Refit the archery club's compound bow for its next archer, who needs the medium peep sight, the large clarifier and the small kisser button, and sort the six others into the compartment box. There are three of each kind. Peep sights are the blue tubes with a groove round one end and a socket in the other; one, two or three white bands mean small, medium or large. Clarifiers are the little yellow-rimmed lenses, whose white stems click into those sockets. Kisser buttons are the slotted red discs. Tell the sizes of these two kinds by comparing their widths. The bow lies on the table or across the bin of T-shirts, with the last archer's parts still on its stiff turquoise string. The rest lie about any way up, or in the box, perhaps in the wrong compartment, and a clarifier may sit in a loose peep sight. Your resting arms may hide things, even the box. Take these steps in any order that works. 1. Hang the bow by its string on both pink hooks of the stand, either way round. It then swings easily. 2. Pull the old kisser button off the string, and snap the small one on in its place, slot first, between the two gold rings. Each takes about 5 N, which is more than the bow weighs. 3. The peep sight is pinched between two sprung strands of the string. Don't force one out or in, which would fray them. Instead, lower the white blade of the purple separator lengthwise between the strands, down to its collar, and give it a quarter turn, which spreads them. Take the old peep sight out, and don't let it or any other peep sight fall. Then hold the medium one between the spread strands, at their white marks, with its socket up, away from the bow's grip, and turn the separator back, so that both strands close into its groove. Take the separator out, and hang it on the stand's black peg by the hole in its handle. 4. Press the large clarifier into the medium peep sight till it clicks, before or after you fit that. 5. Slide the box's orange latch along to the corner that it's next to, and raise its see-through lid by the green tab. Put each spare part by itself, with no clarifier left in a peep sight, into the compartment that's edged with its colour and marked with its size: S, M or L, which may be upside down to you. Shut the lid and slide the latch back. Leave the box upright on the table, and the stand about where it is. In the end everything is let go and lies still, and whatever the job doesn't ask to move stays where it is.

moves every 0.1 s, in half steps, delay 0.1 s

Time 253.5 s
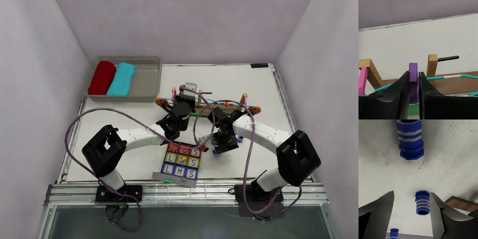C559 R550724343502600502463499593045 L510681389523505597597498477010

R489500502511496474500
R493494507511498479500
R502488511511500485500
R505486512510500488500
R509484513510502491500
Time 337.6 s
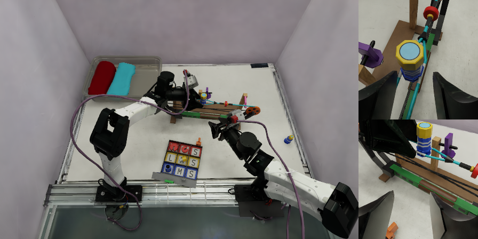C559 R537687357462504592592506538046 L520691384596525514518488402045

R642572492479578495500 L449346465525510480500
R650572495479578495500 L450344454532512476500
R649574499478576496500 L447354440537512472500
R646572502477574499500 L444374427535512473500
R646574496477574499500 L448394426535512473500
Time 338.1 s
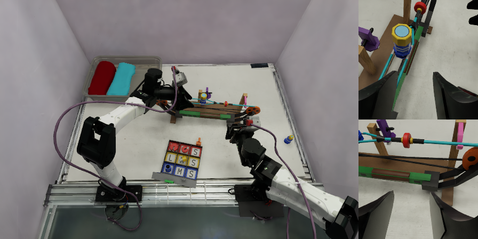C559 R560693357504511599599510495046 L509683376596525513517484403045

R642574489477572499500 L455400430538512473500
R641570476480572499500 L463408433539512475500
R640566466480572499500 L467414435539510475500
R635562455483572499500 L472422436539510475500
R630558449483570499500 L473430438539510475500
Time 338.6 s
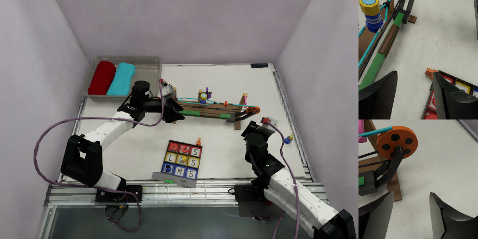C559 R586701356545520587588510453046 L500685361597522512515484403045

R618552454486566499500 L476438441539510475500
R609546459489562500500 L477442442539508475500
R593540471490552498500 L480444445538508476500
R583534481493546498500 L484442450539508478500
R573524490496538498500 L487438463539508478500
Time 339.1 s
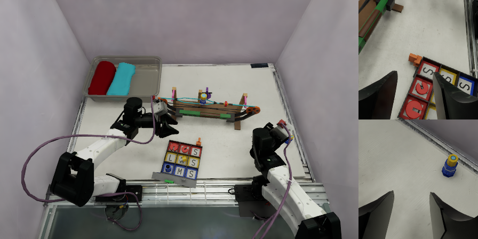C559 R606708350573526563565504424046 L494692349598519511514483402045

R567520499499534499500 L491438470538508479500
R559516503501530499500 L495436480536508480500
R555514509501524499500 L496434484535508482500
R552512512503520500500 L500428494535506482500
R552512512503518500500 L501424501535506482500
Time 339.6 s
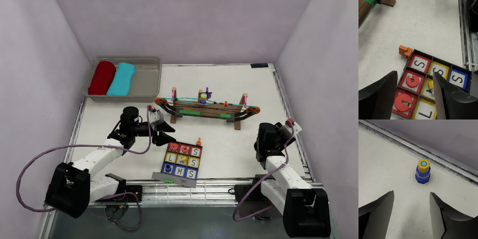C559 R618715349584529545547499412046 L492695343598518510513484402045

R545506513504516499500 L504422504535506482500
R539504513503512497500 L505422506535506482500
R531502510501510499500 L505422506535506482500
R528500507501508499500 L505422506535506482500
R518494508503506497500 L505428506533506483500
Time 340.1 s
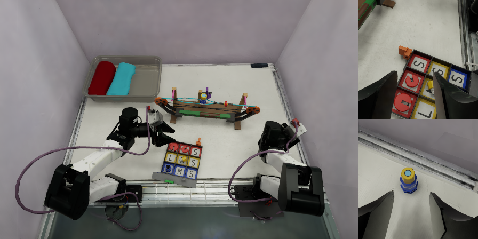C559 R625719348588531536538497408046 L492693343598515510512487402045

R512490510 L504442507526504487500
R505488512 L505460509519502491500
R505486509 L505472512513500493500
R502490509 L504480510510500496500
R504490507 L502486509506500497500
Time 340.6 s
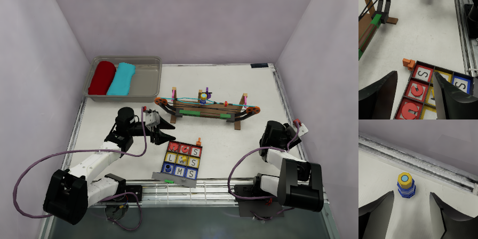C559 R626719349589530535537498407046 L492687343599509509509497400045

R503492506 L501492507
R503494503 L501496507
R501496501 L501502504
L500504503
L500504500
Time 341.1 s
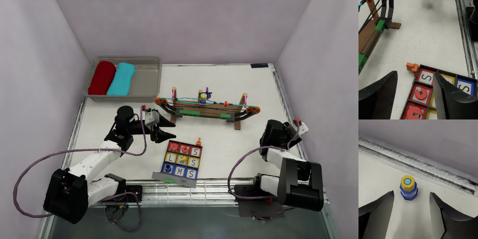C559 R627718350589529536538498407046 L493685344599508509509499400045

hold
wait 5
R500504500501510501500
R500508500501520501500
R501512507504526502500
R500516511504528502500
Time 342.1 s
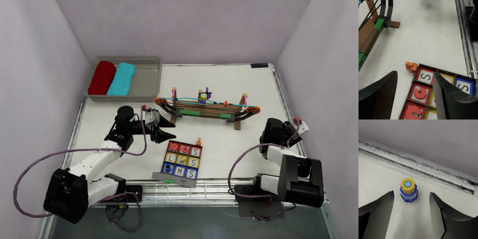C559 R627718351591529530532498405046 L493685344599508509509498400045

R505520509504520499500
R511520506504512499500
R513520499504506499500
R513516499506504500500
R511516498
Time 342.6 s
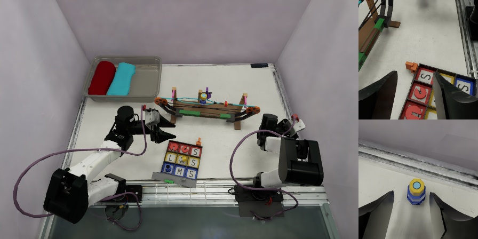C559 R628722354593529524526499403046 L493686344599508509509498400045

R509520495
R506522495
R506524495
R505526493
R502528490
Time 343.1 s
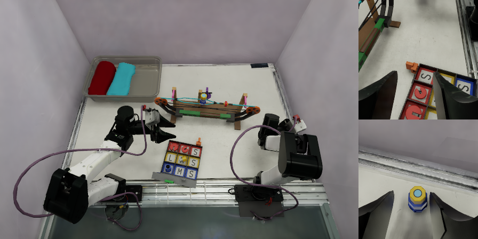C559 R631723355593528523523500403046 L493686344599508509510498400045

R501530486494496503500
R499530484494496503500
R498526486494496503500
R496522487496496504500
R495518488496496504500
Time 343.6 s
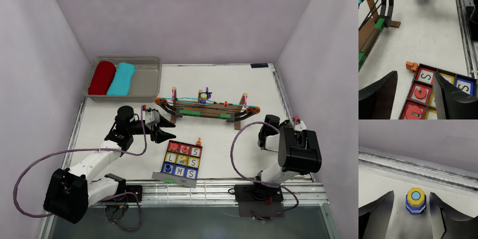C559 R632725355594527522523499403046 L493686344599508509510498400045

R493518487496496504500
R493518487496496504500
R493518487496496504500
R495516488496496504500
R496510493
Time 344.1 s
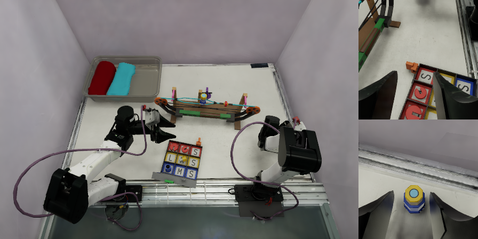C559 R631727353593529523524498403046 L493686344599508509510498400045

R499504499
hold
hold
hold
hold
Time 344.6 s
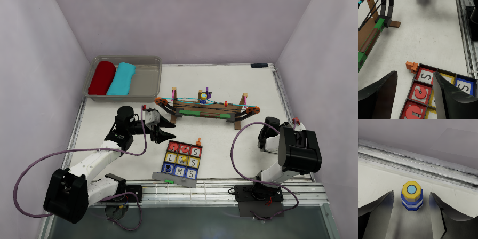C559 R631728353592530524525498403046 L493686344599508509510498400045

R501496499500502500460 L500500500500500500490
R500496497499502499460 L500500500500500500490
R500496497500502500465 L500500500500500500493
R500496500501500499477
R500496497499502499476
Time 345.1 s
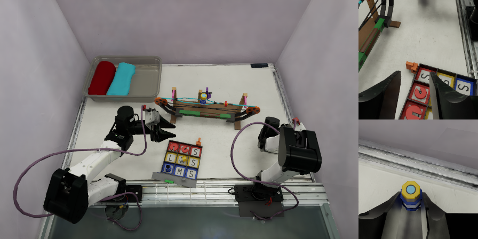C559 R631728353592530524525498403024 L493686344599508509510498400036

R500496497499502499476
R495488494497502500490
R489478488494502500490
R485462487493500501490
R485448489
R478442496497496500490
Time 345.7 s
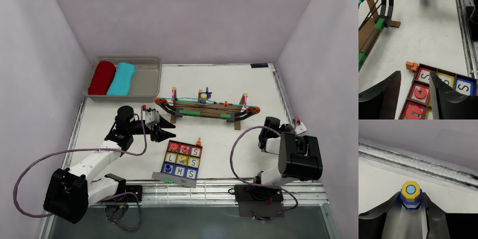C559 R630724351592532524527495404024 L493686344599508509510498400036

R471440504499492501490
R461444508499484501490
R454448512497478503490
R444456513497470503490
R438462516496464504490
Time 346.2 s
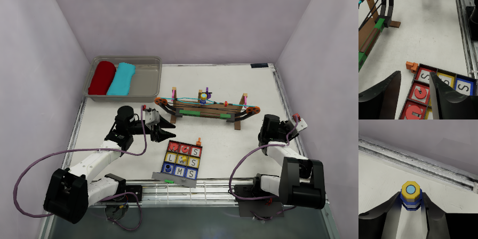C559 R623714351589531533536497407024 L493686344599508509510498400036

R434466514493458504490
R433472510493458504490
R433478504491456502490
R432484500489456502490
R432490494487456501490
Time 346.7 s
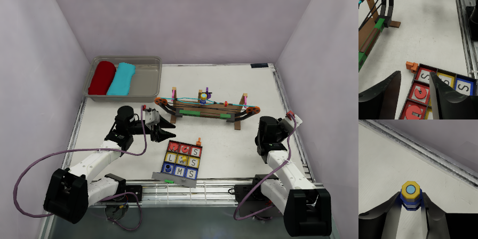C559 R611706353577531555558500419024 L493686344599508509510498400036

R431498490487454501490
R427504488484450501490
R424508488484446501490
R411514489482434501490
R400520491482426501490
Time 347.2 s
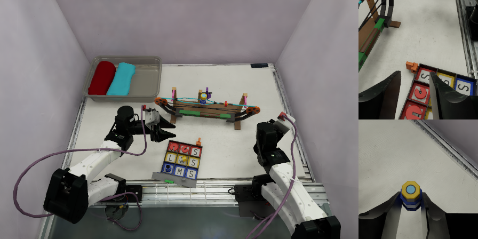C559 R598702352558533575579500439024 L493685344599508509510498400036

R380520496482412501490
R363520501482400501490
R351516509482394501490
R344512513484390501490
R344500513491390502490
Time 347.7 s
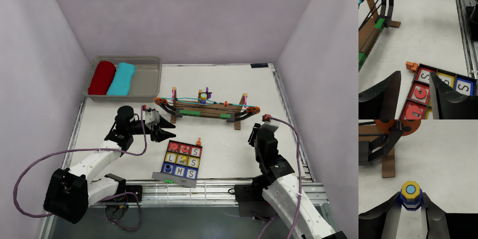C559 R578704353512539591599498488024 L493685344599508509510498400036

R344486513498390504490
R345466509510390507490
R347448505518390511490
R351434498522390512490
R356424491526392514490
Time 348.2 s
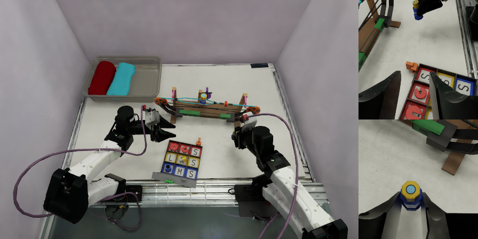C559 R554709352459547578589501546024 L493685344599508509510498400036

R365420488529396514490
R371422483530398515490
R383430482528406515490
R390434481525412515490
R397440483522420515490
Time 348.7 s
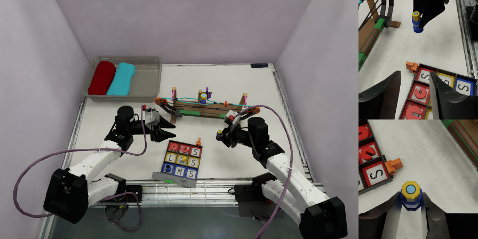C559 R536705349424543548555503584024 L493685344599508509510498400036

R406444483521426516490
R410448488521430516490
R414456486518434516490
R417462487515436516490 L508502503503498500500
R419466485512438519490 L517504506
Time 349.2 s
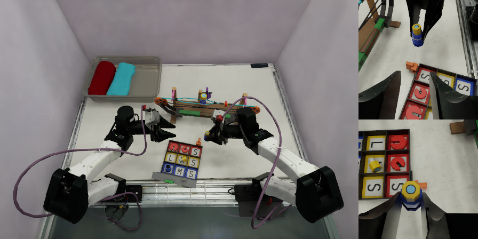C559 R523704347410539519522502598024 L493686344599508510510498401036

R427470486510444520490 L529512508503496497500
R433472486510450520490 L539518507
R444474486509460519490 L541522506
R451472491508466517490 L535528503499498499500
R464470493506476516490 L527530497
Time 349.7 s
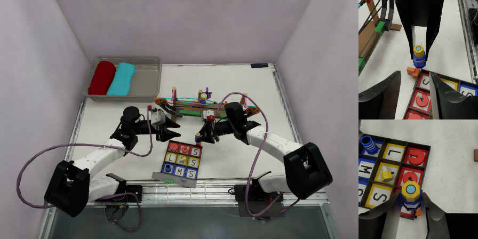C559 R514705346406535499500502600024 L499687345599507510510499401036

R473470495507480513490 L521532494496500501500
R479468495505484512490 L512530492
R480470493505486512490 L506528492
R480472493504488510490 L500526492
R482476492501488510490 L499524490
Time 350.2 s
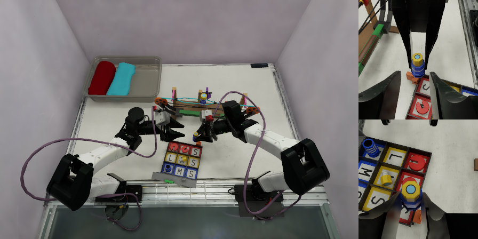C559 R512704346406533496496500600024 L502688345599507510510499401036

R483478494502488509490 L499524490
R490482498501492507490 L499526490
R496490498 L499524490
L499518493
L500506497
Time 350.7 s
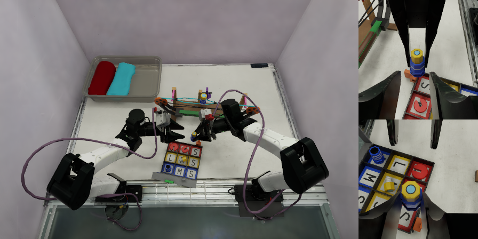C559 R510701345405529491491500600024 L502691344599508510510497401036

hold
hold
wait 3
L508502503
L517504504501496501500
L528506504
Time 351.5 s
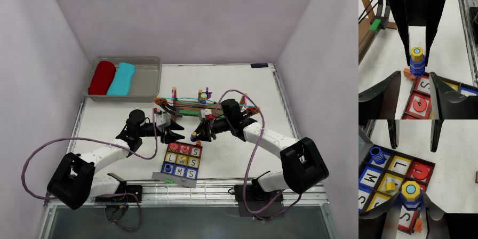C559 R510701345405529491491500600024 L502692344599509510510497401036

L534504504503496503500
L532502508
L529498511
L528488515506496497500
L526482517507498496500
